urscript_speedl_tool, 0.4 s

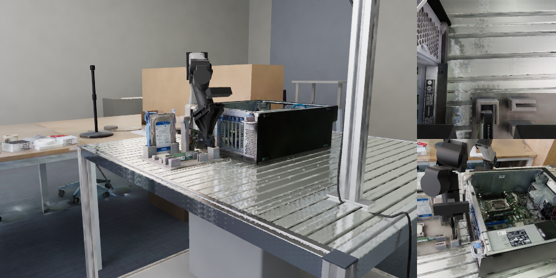R -4 203 1147, 28 88 -38, -79 -1 -61, 12. Camera 283, 0 18 98, 100 0 0

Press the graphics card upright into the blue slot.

speedl(in_tool([0.024, -0.001, -0.042, 0.00, 0.00, 0.00]), a=5)
rq_move(255)
